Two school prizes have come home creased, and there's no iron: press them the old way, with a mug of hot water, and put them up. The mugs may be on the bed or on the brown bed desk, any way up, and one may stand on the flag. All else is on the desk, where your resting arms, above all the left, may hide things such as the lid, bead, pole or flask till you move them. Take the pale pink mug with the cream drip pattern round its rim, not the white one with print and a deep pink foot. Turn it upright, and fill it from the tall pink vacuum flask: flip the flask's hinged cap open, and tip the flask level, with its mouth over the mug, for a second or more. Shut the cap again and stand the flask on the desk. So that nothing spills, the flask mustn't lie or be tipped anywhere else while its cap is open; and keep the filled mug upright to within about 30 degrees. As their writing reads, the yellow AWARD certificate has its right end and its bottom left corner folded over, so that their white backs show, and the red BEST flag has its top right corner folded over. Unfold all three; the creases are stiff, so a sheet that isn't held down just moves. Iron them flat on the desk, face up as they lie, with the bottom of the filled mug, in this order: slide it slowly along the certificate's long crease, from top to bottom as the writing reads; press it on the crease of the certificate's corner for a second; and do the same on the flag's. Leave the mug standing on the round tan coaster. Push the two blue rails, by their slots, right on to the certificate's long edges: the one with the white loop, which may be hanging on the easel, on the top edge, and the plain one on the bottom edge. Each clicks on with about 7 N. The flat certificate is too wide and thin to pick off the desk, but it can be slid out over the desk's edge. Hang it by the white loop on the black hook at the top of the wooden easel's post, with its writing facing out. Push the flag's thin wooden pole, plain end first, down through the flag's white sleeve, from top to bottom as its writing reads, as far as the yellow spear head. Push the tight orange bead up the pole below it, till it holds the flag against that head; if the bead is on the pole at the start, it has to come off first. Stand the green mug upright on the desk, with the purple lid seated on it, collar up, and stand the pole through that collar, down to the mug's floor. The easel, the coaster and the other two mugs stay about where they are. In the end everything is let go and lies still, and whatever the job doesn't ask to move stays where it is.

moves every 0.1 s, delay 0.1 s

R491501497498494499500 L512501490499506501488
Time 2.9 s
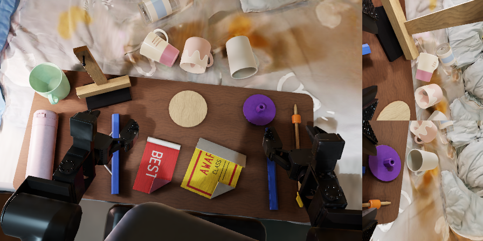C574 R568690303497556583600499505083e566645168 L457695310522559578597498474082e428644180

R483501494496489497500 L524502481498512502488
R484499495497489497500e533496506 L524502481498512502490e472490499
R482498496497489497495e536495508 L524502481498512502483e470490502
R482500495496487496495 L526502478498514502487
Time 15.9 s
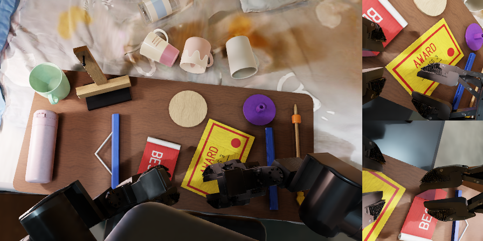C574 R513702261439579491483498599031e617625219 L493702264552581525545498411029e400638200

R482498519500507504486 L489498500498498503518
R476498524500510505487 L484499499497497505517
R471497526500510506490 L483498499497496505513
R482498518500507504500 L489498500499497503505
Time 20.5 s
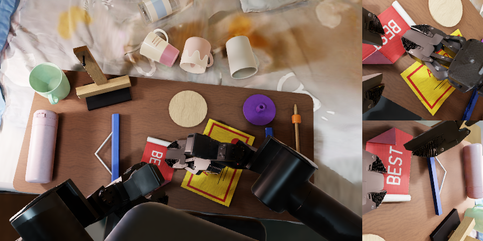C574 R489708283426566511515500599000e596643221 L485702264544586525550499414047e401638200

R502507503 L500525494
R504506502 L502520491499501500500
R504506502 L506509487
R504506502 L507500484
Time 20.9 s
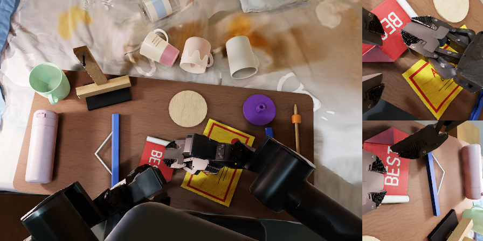C574 R487709283425565512515499599000e596643221 L486709263544586526550500413047e401638198

R504506502 L508498479
R504506502 L508500475497501499500
R505506502 L505503479497501500500
R505506502 L503508479496501500500
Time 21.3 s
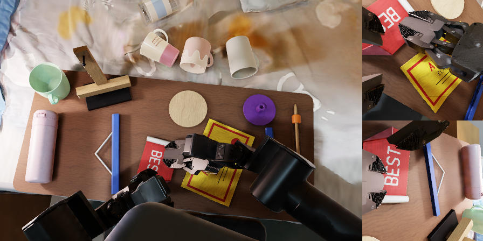C574 R487709283425565511515499599000e596643221 L489707260545585528551501414049e401637195

R504505502 L501511479496500501500
R504505502 L500512479496500501500
R504506502 L498512481496501501500
R504506502 L495514485496501502500
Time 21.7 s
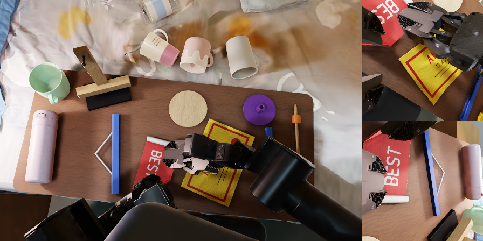C574 R487709283425565511515499599000e595643221 L492706256547584527550500414049e401637193

R505506502 L493516488497500503500
R505506502 L493517489497500503500
R505505502 L496513492
R505505502 L500507495
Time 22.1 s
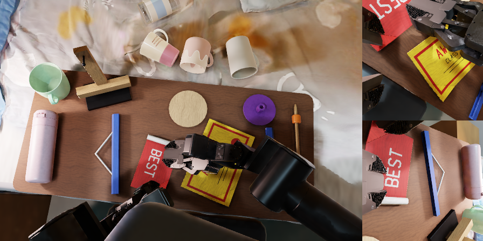C574 R487709283425565512515499599000e595643221 L490711253545586524550498413049e401636192

R505505502 L500504496
R505505502 L499503497
R505505502 L500502498
R505505502 L499502498
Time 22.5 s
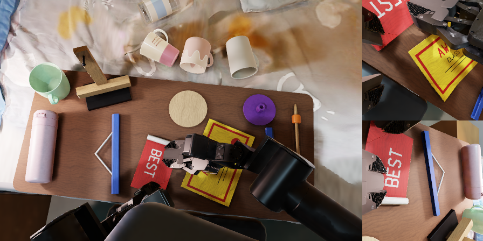C574 R487709283425565512515499599000e596643221 L490712252545586524550498413049e401636192

R505505502 L499502498
R505505502 L499502498
R505505502 L499502498
R505505502 L499502498
R505505502
R505505502
R505505502
R505505502
R505505502
R512486502 L495479507
R519466502 L489458514500498499500
R523460505501501502500 L495462530502494496500
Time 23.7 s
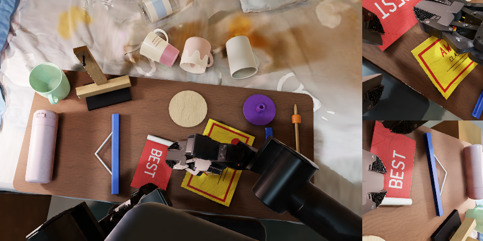C574 R491706282426567511515501599000e598642220 L488708252544587523550497414049e401636192

R523466506502500505500 L500480536500490494500
R525477506502500504500 L502489535499489494500
R526478506502500504500 L501492537500489495495
R529478505502499505500 L503494538499489494495
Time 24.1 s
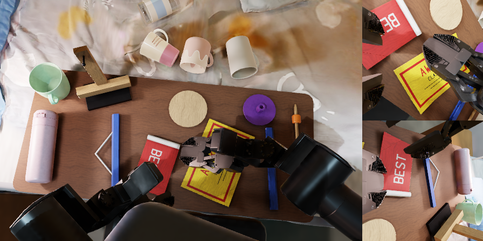C574 R501695283423563511515501599000e608635217 L488700265547584527560492421048e407641193

R530481506502499505500 L504495536499489494500
R530482506502500505500 L504496537500488494500
R531482506501500505500 L505496537499488493500
R530483506501500504500 L504496535499489493500
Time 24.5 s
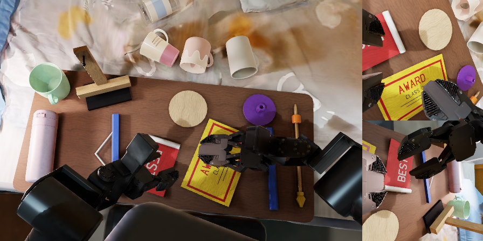C574 R511688283419557511514500599000e615628212 L490699277549581533570486430044e417647195

R530483507502500504500 L503495536499489494495
R532482506502499505500e512484489 L504495537499489493500
R531483506501500504500e510485490 L505494536499489493500
R531483507501500504500 L504495535499489494500
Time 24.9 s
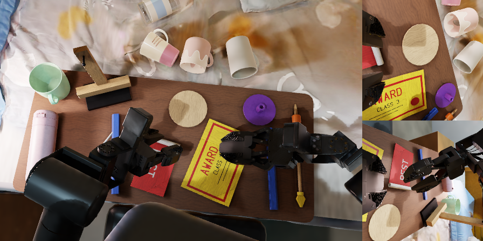C574 R524680284414550510512500599000e622620208 L492698292551577539579476444041e430652200

R532481506502499505500 L504495537499488494500e523507521
R531484507502500504500 L503495536499489494500e520505521
R530484506501500504500 L503495536499489493500
R531482505501500505500 L505496538499489493500
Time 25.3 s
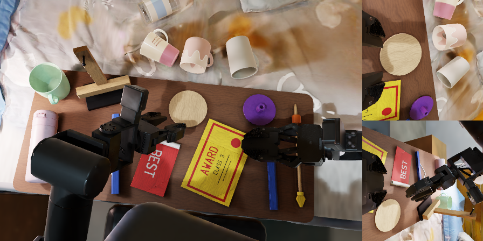C574 R535674284411545510511500599000e625614205 L494697304551574544584469456040e439655207

R531483506502500504500 L505496536499489494500
R518491504 L505498536500490495494
R506497503 L507502536500492495494
R500498502 L508503532499494496500
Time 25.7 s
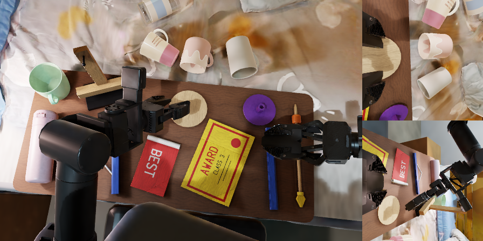C574 R546668285409540509510500599000e628609204 L497697320550570551587460471038e446655216

R500498502 L510506531500496497500
R500498502 L513510532500497498500
R500498502 L512509523
R500498502 L513508522e492497521
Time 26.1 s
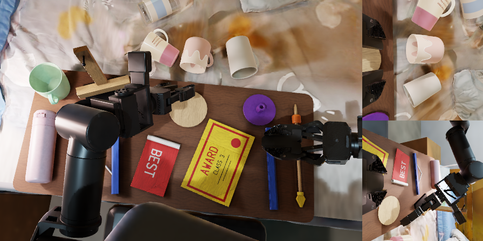C574 R546668285409540509510500599000e628609204 L501701331549569553587456477035e446655225

R500498502 L513510523e489496522
R500498502 L510512520
R500498502 L507505512
L507503510
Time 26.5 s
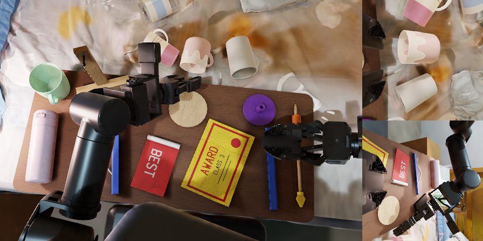C574 R546668285409540509510500599000e628609204 L505706338549569553587456477035e445654232

L507504512e489496513
L508504511e486496514
L504504509
L505502507
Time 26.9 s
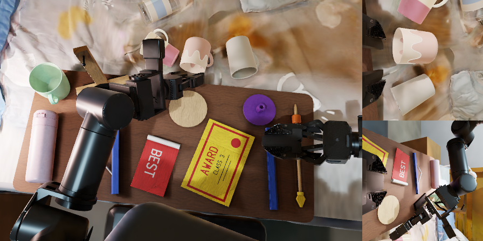C574 R546668285409540510510499599000e628609204 L508708342549569553587456477035e442652238

L504501507
L505501507e488496510
L506501507e486495512
L502503506
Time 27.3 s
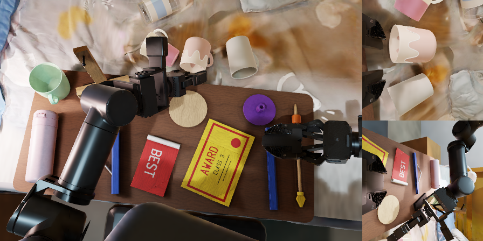C574 R546668285409540510510499599000e628609204 L510709345550569553587455477035e440651241

L503500504
L502498502
L502498501
L502498501
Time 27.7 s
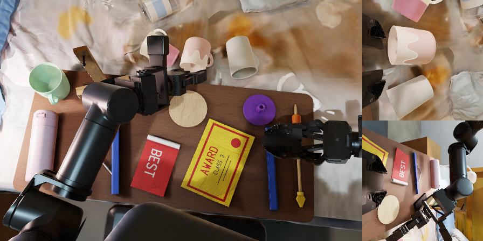C574 R546668285409540510510499599000e628609204 L510710346549569553587456477035e439650243

L502498501
L502498501
L502498501
L501498501
L501498501
L501498501
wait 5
L506507505501499500500
L512515510502498500500
L514518510
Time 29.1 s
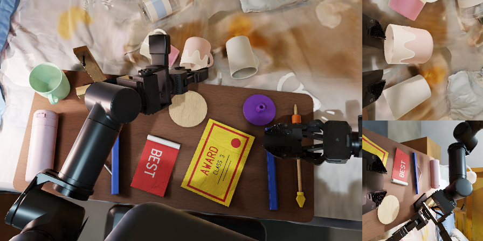C574 R546668285409540510510499599000e628609204 L511711348549568555587457477035e440650244

L512516510e502493517
L509512513e499491520
L505513512
L505512512
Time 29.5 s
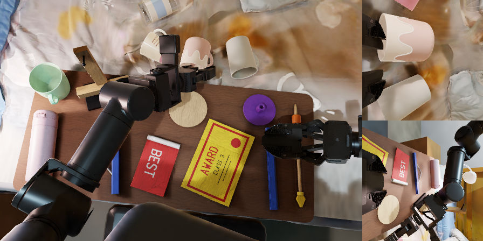C574 R546668285409540510510499599000e628609204 L516717352548568555587456477035e444647250

L508511512
L505506507500499500465
L501502502500499500465e497497505
L499502500500500500475e494498504
